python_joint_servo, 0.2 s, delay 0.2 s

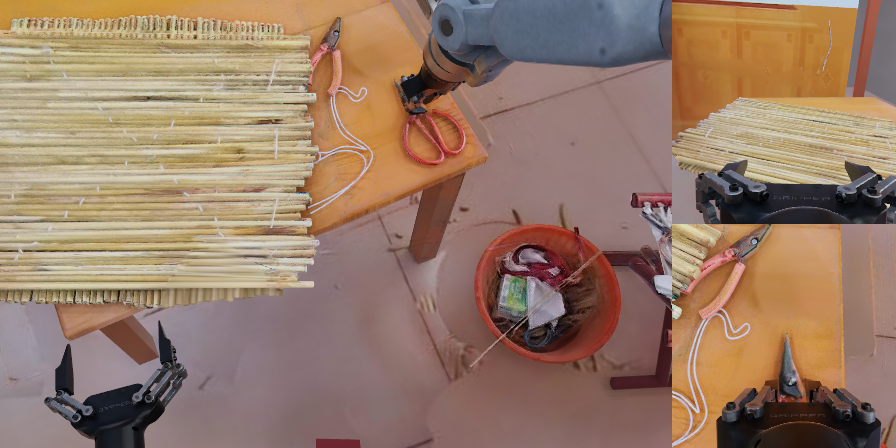R joints 44 58 -116 71 142 -31 15, 626 -292 467, 27 3 -96, 6 -100 -1, 28. L joints 95 -81 -34 -129 -11 15 5, 422 201 583, 95 -16 -26, -15 -99 3, 104. Camera 124 53 1385, 37 -16 -92, -39 -92 0
right.servo_j([0.768, 1.006, -2.023, 1.234, 2.474, -0.544, 0.268])
right.gripper.move(0.028)
left.servo_j([1.662, -1.405, -0.586, -2.254, -0.185, 0.268, 0.090])
left.gripper.move(0.104)

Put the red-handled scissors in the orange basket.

right.servo_j([0.880, 0.923, -2.056, 1.341, 2.423, -0.588, 0.267])
right.gripper.move(0.000)
